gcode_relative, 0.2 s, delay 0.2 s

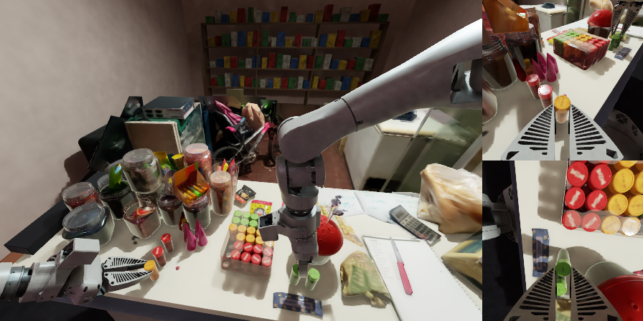R 344 -144 79, -2 -18 -98, 99 -11 0, 25. L 349 297 65, 43 -64 -64, -83 -56 0, 25. Base. Camera 52 24 627, 84 0 -54, -1 -100 0

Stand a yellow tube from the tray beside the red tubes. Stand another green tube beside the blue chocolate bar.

T1 G91 G1 X0.0 Y0.0 Z0.0 A0.0 B0.0 C0.0 S21.0
T2 G91 G1 X0.4 Y0.1 Z0.1 A0.0 B0.0 C0.0 S19.9
